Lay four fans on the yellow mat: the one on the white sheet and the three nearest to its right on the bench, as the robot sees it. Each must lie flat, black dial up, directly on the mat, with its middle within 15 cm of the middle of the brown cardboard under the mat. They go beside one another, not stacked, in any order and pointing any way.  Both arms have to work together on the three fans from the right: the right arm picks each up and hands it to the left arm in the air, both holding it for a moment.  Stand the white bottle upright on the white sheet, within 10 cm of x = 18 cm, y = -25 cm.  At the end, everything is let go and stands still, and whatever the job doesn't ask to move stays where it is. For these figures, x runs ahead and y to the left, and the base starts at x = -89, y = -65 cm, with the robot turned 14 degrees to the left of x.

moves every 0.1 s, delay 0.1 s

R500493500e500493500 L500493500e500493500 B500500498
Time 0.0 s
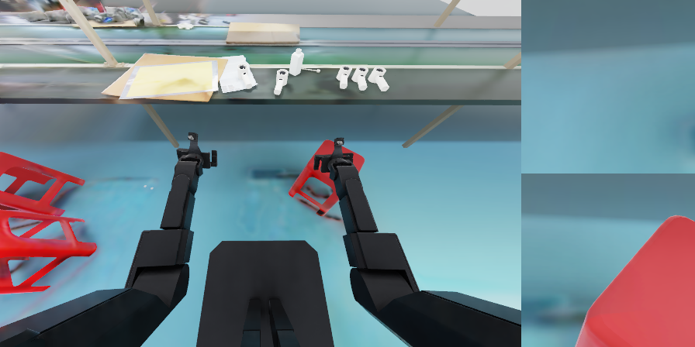C560 R578630350509554584599487497099e582605233 L439626353491552585599512503099e436605235

R499483503e499486502 L502484502e501486501
R499476503e499479502 L502477502e501479501
R499472502e499473501 L501472501e501473501
R499468501e499469501 L500468501e501469500
R499463501e499465501 L500464501e501465501
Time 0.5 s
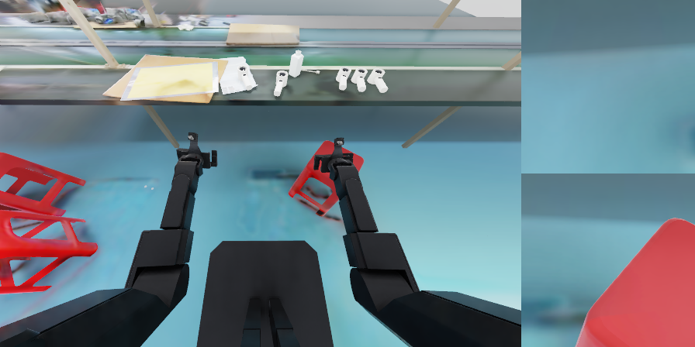C560 R578630350509554584599487497099e583605233 L439626353491552585599512503100e436605235

R499460502e499461501 L501460501e501461501
R499456503e499457501 L502455502e502457500
R500456502e499453501 L501454502e502453500
R500456502e498450500 L501455502e502450500
R498456503e496446501 L500456502e502446500
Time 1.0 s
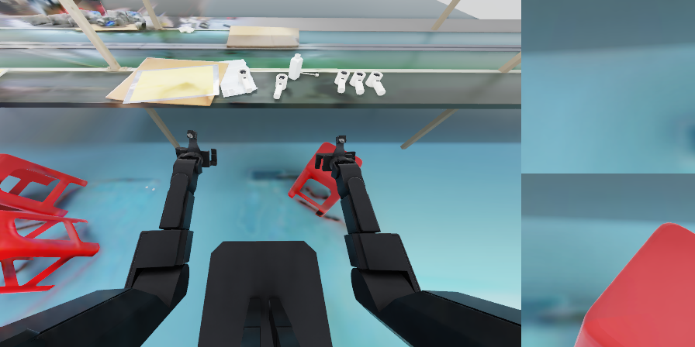C560 R577629348509555583599487498099e583607231 L438625349490554584599512504100e435607231

R497457503e495442500 L500455503e503442499
R498457502e495439500 L500454503e504438499
R498456503e494435499 L500453504e505435499
R498462503e492438499 L501459504e506438499
R497469504e491442499 L500465505e508441499
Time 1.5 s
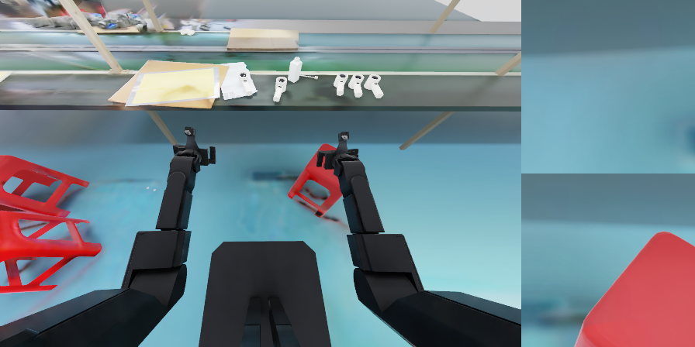C560 R575624350509555583599487498099e583605234 L437621351490554583599512504100e433606234

R498467503e491438499 L500464504e508437499
R498470502e491441499 L500467504e508440499
R498466503e491437499 L500463504e508436499
R498470503e491440499 L500466504e508439499
R498465503e491436499 L500462504e508435499
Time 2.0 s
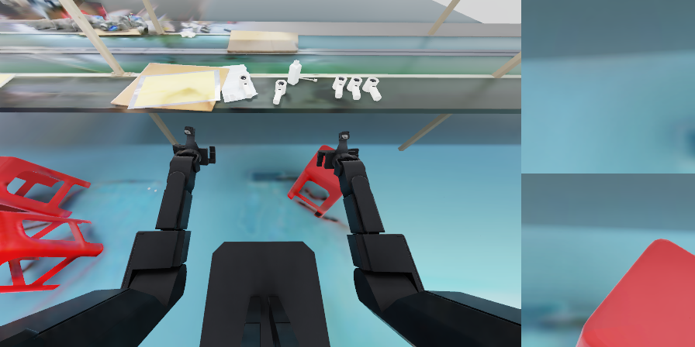C560 R575622350508555583599487498099e584604233 L436619350489554584599512505100e433605233

R498469503e490439499 L500465504e508438499
R498471503e490442499 L500467505e508441499
R498468503e490438499 L500464504e508437499
R498470503e491441499 L500467504e508440499
R498472503e490443499 L500470504e508442499
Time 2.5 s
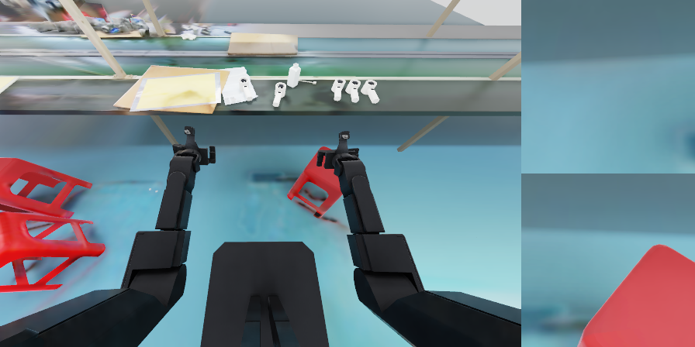C560 R574621345509554583599487497099e581604229 L435618347490553584599512504100e431604229

R498476503e490446499 L500473504e508445499
R498478502e491449499 L500476503e508448499
R499481501e491452499 L500479502e508451499
R499481501e492454499 L500480502e508454499
R499481501e492457500 L500481502e507457499
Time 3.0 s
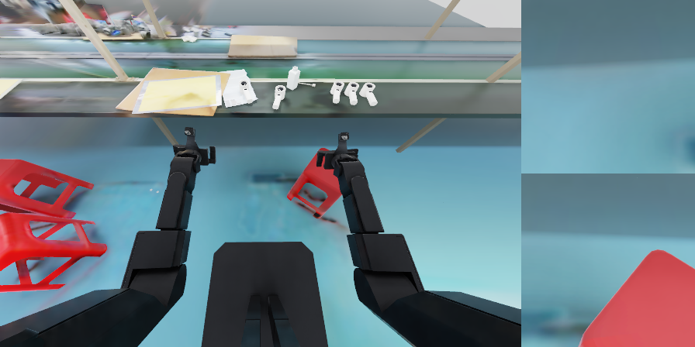C560 R578625349510554584599487497099e584606232 L439621351491552585599512503100e433606234

R498482501e492460499 L500481501e506460499
R499482501e493463499 L500481501e506463499
R499482501e494466499 L501481501e506466499
R501482500e496468499 L501483501e506469499
R502482500e497471499 L501483500e505471499
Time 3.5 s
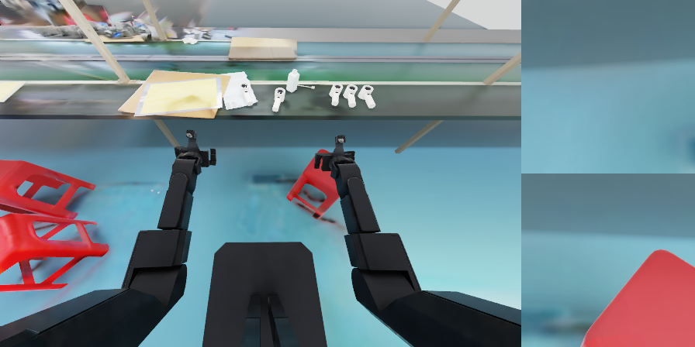C560 R575628350509554584599487498099e582605233 L437624352491552585599513503100e433605234

R502482500e498474499 L501482500e503474499
R501483500e498477500 L500482500e502477499
R500483500e498480500 L500483500e502480499
R499484500e499482500 L500485500e501483499
R500487500e499485500 L500488500e501485500
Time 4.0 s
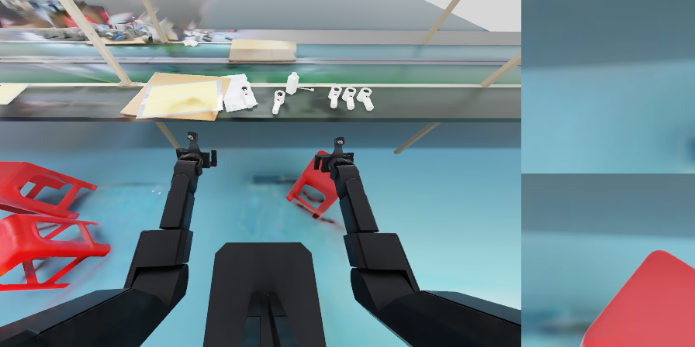C561 R578631347509554584599487497099e583607229 L439628349491553585599513503100e435607231

R499490500e499488500 L500491500e501488500
R500493500 L500494500
R500496500 L501496500
hold
hold
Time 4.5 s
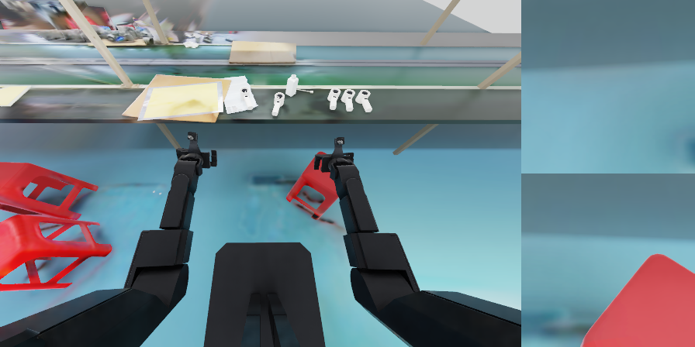C560 R574632350510554584599487497099e578608232 L435629353491553585599513503100e431608235

hold
R500495496498499500500 L504495495498501500500
R500491492496499501500 L506490490496502499500
R503477483494497502500 L514474477492506499500
R503463476491496503500 L520463467488508498500
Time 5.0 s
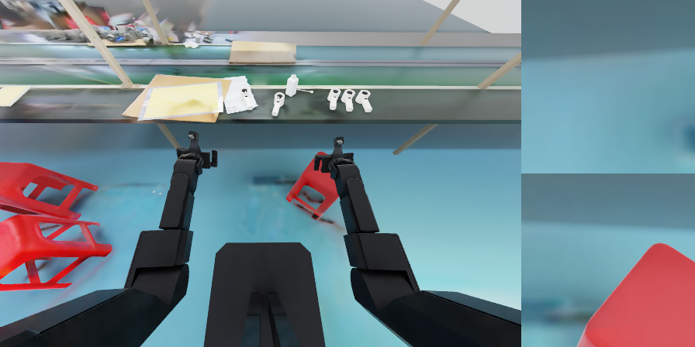C560 R573632348508560580599488499099e579608232 L437628350493559580599512500100e431608234

R509454468489495501500 L522455459488509498500
R509449467489494502500 L522453456487510499500
R508447468489493502500 L523453458488510500500
R508449468489493502500 L527455460489510499500
R511455479493490501500 L535463469493508499500
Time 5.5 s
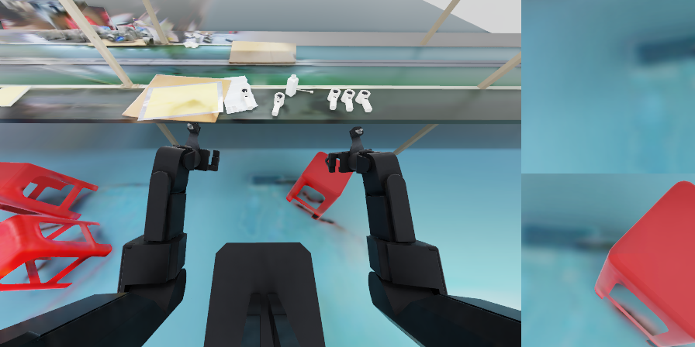C560 R574615331496580560599497511099e589604229 L449611330507581558599504484100e428607234

R514461488496488501500e547474507 L542468478498505499500e442472533
R522469502499487501500e557465510 L555477487502503497500e446472541
R525476510501484499500 L552487487504506505500e462476544
R525489520503482501500 L562496490506503501489
R527499529505481503500e546457516 L572500494507502498489
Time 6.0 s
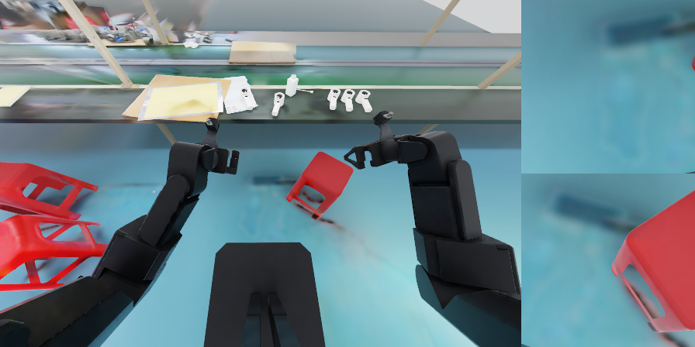C560 R581600328478581554593501537099e610592232 L469602322508582557598503482097e419602245

R535505532504482503491e543454521 L575504495506499495494
R541507532503481500491 L570510495505498498500
R534506533504484504495 L565513494504499499500
R529509529502486504500 L563517491502499498500e559508482
R525507519500491503500 L545516491500499499500e543505482
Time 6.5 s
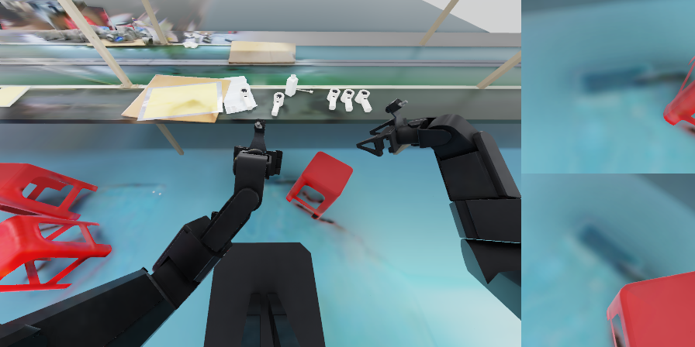C560 R592600344453572551573499569089e624576244 L501600323508570570599501487087e446608249

R522503514500496501500 L532514490498500499500
R512504505 L512509495
R506502502 L504509495
L501508494
L501507494
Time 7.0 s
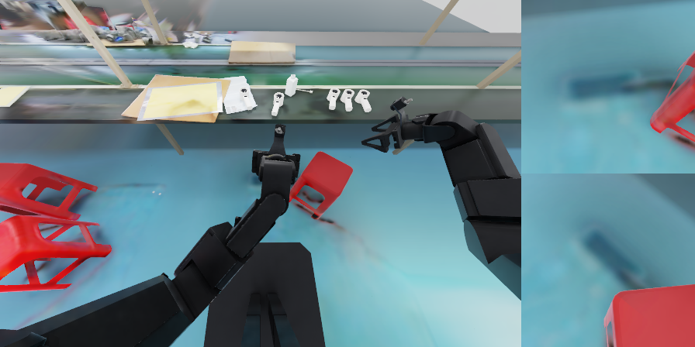C560 R597601348448570549568500573089e625572251 L511602322508570571599500488087e457609246

L501507494
R502498500 L501507494
R502498500 L501506495
R501498500 L500502498
hold
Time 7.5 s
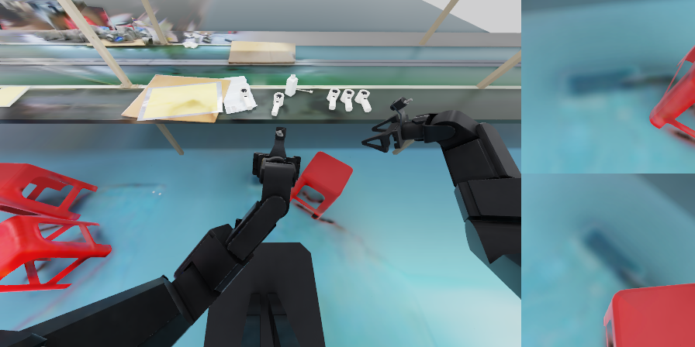C560 R598601348448570549568500573089e625572252 L511603321509570570599500488087e457609245

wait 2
B505502500
B509503500
B514505500
B518507500
B519508500
B520508500
B520508500
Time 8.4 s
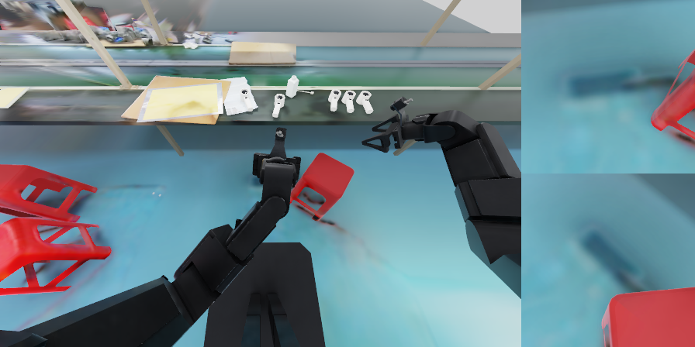C560 R599598347448570548567500574089e627569251 L513601319508571570599500489087e460607242

B520508500
B520508500
B519508500
B519508500
B519508500
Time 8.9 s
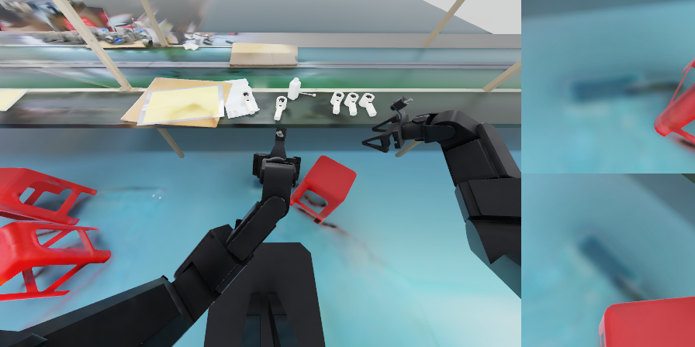C560 R601599348448570548568500574089e629569251 L515601321508571570599500488087e461607244

B519508500
B519508500
B520508500
B520508500
B520508500
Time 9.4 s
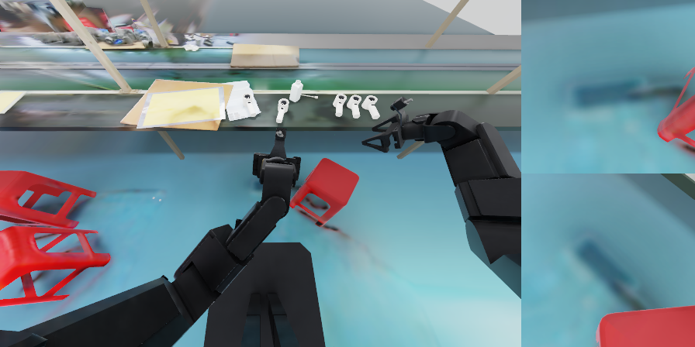C560 R598599346449570549569500573089e624569249 L511601320509571570599500487087e456607244

B520508500
B519508500
B519508500
B519508500
B519508500
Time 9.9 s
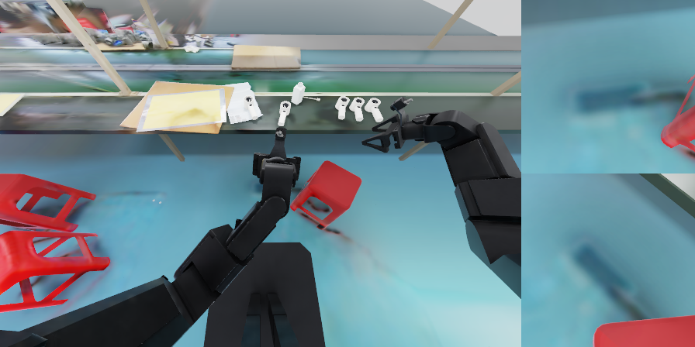C560 R603598348448570549568500573089e630569251 L516601321509571570599500488087e462607245

B520508500
B520508500
B520508500
B520508500
B519508500
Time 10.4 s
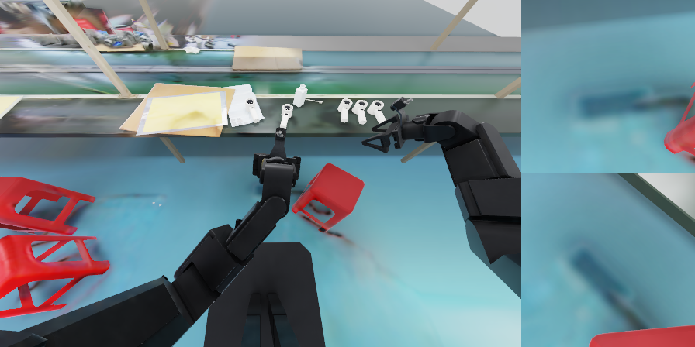C559 R599597346448570548568500574089e627567249 L513599318508571570599500488087e459605241

B519508500
B519508500
B519508500
B519508500
B519508500
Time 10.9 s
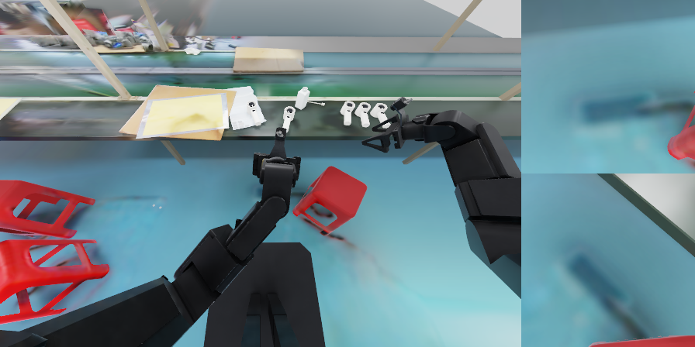C560 R599599347448570549569500573089e625569250 L512601320509571570599500487087e458607244

B520508500
B520508500
B520509500
B520509500
B519509500
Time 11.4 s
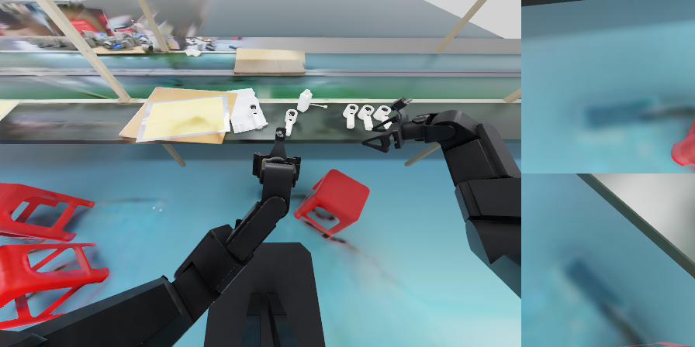C560 R599599346447570548567500574089e628569250 L514601318507571570599500489087e461607240

B519508500
B519508500
B519508500
B520508500
B520508500
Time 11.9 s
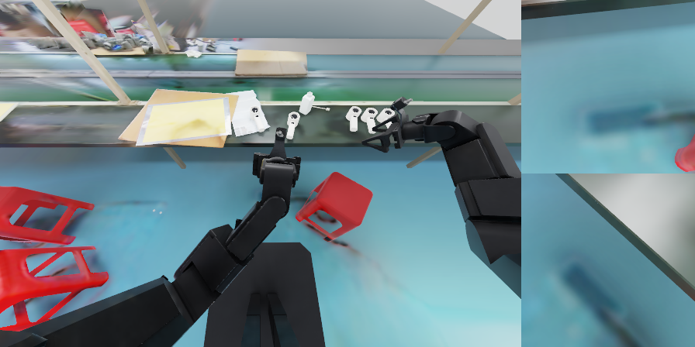C560 R599599347448570549568500573089e626569249 L513601319509571570599500488087e459607243

B520508500
B520508500
B519508500
B519508500
B519508500
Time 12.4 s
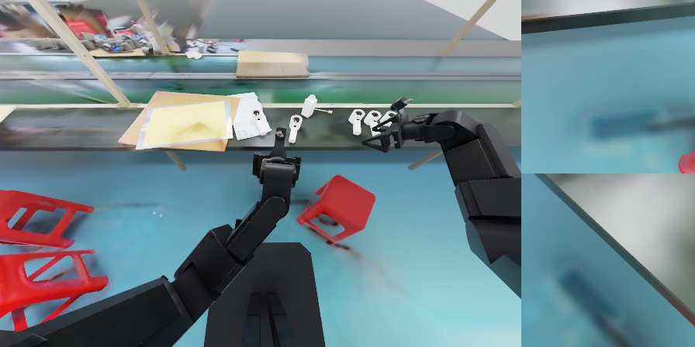C560 R600599350447570547566500575089e629570254 L514602321507571571599500490087e462608243

B519508499
B519508500
B520508500
B520508500
B520508500
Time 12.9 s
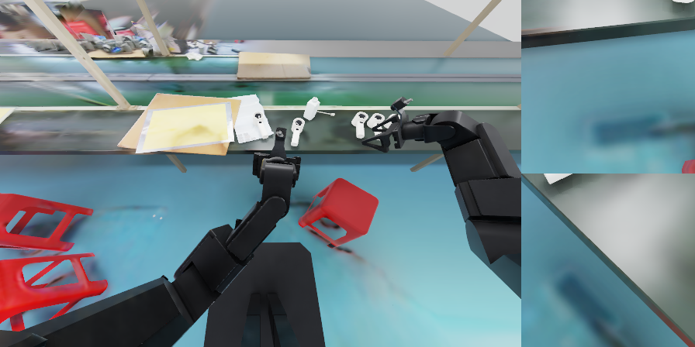C560 R599600346448570549568500573089e626570249 L513602319509571570599500488087e459608242

B520508500
B519508500
B519508500
B519508500
B519508500
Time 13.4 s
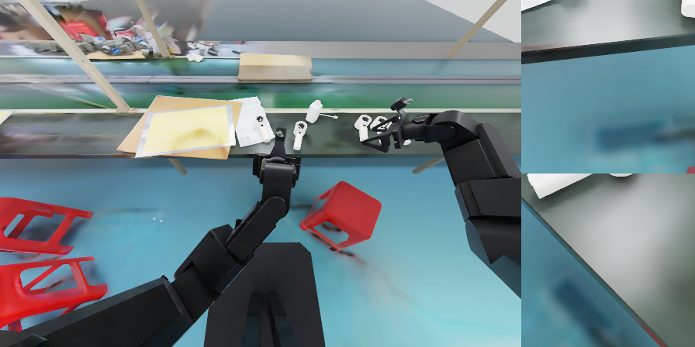C560 R598597345448570549568500573089e625568248 L512600318509571570599500487087e457606242

B520508500
B520508500
B520508500
B520508500
B519508500
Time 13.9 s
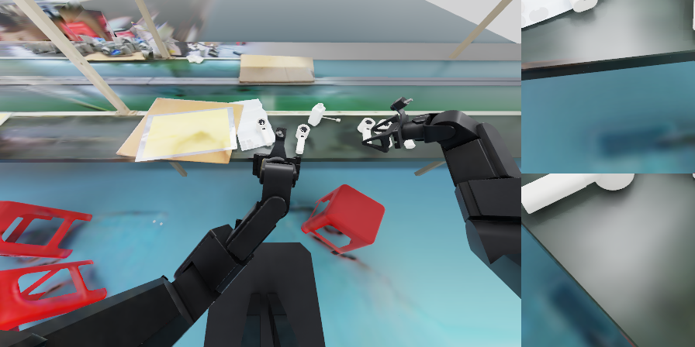C559 R595598351448570548567500574089e623568255 L509600323508571570599500489087e456606246

B519508500
B519508500
B519508500
B519508500
B520508500
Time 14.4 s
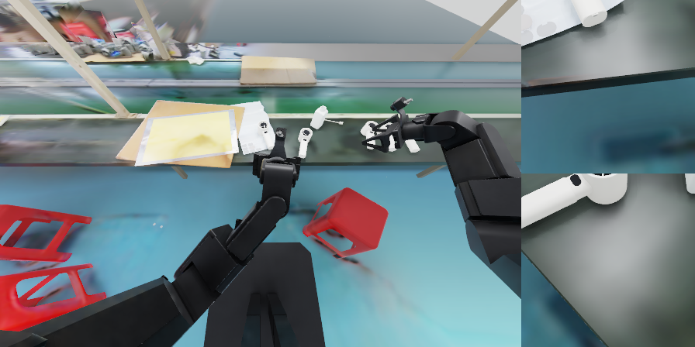C560 R600598348448570548568500574089e627569251 L513601320508571570599500488087e460607243

B520508500
B520508500
B520508500
B519508500
B519508500
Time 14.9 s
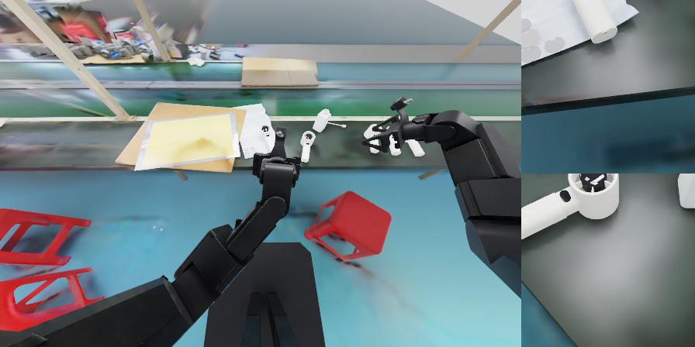C560 R599600349448570548568500573089e626570252 L513602321508571570599500488087e459608245

B519508500
B519508500
B519508500
B520508500
B520508500
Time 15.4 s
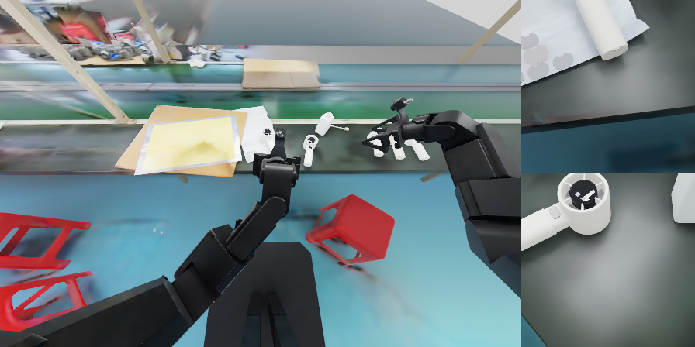C560 R601600349448570548568500574089e628570252 L515602321508571570599500488087e461608245

B520508500
B520508500
B519508500
B519508500
B519508500
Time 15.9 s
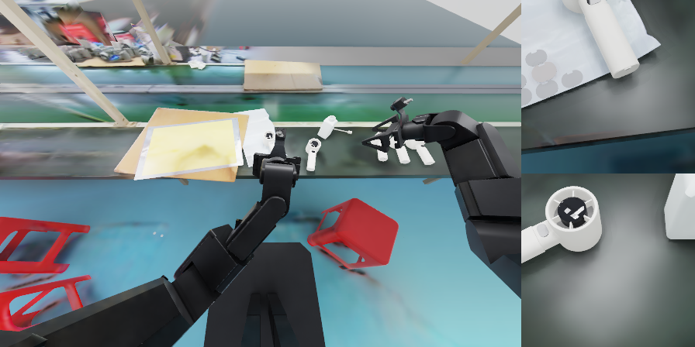C560 R600602350448570548568500573089e627572253 L513604322508571570599500488087e459610246

B519508500
B519508500
B520508500
B520508500
B520507500
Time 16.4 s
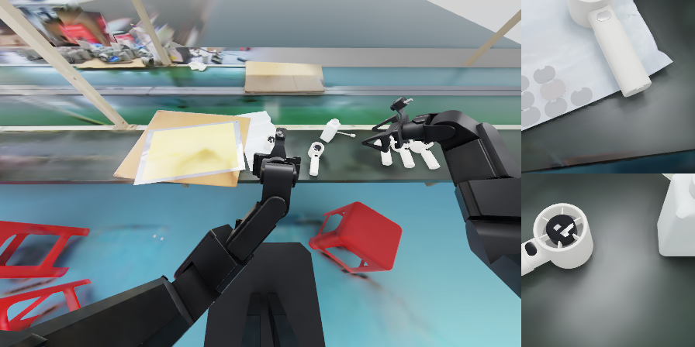C561 R599603343448570548568500574089e627573246 L513605316508571570599500488087e459611239

B520505500
B520503500
B521502500
B521501500
B521501500
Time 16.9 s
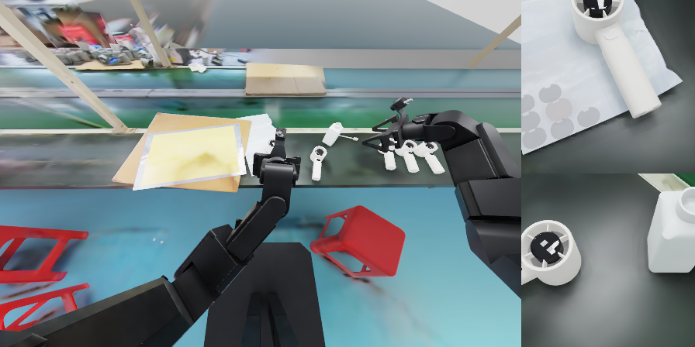C560 R600603346448570548568500574089e628573249 L514605318508571570599500488087e461611241

B521501500
B521501500
B521501500
B521501500
B521501500
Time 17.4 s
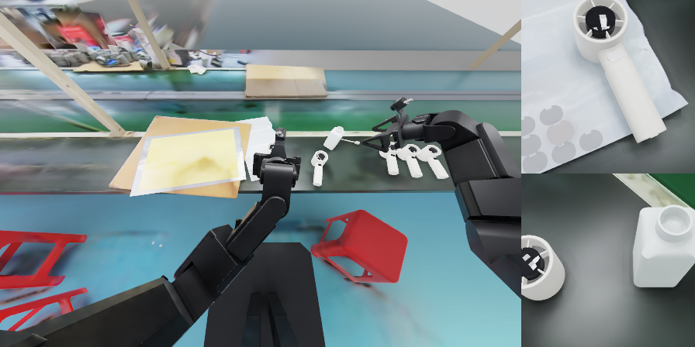C560 R600599348448570549568500573089e627570251 L514602321509571570599500487087e459608245

B521501500
B521501500
B521501500
B521501500
B521501500
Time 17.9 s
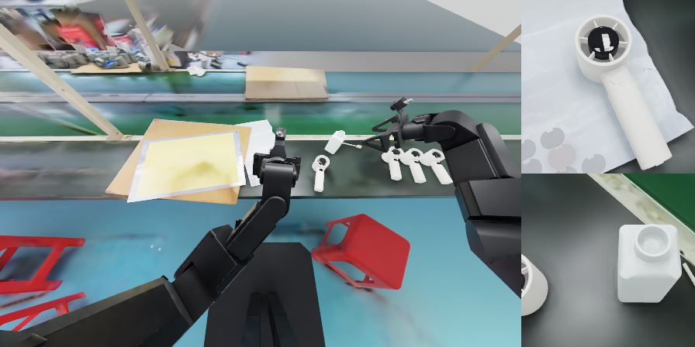C561 R598599347447570548567500574089e627570251 L512602319507571570599500489087e460608241

B521501500
B521501500
B516501500
B511501500
B506501500
